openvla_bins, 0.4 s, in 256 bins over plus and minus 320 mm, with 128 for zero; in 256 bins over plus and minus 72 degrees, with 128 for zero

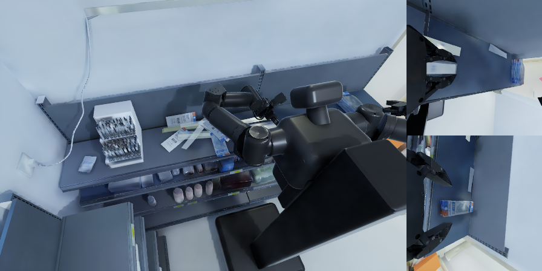R 1014 -182 1214, -20 -31 93, 96 -26 11, 103. L 465 -88 1308, 61 30 73, 31 76 -57, 36. Camera 1027, 0 -60 -80

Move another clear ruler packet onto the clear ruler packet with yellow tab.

128 128 128 128 128 128 254 128 130 130 128 127 128 145
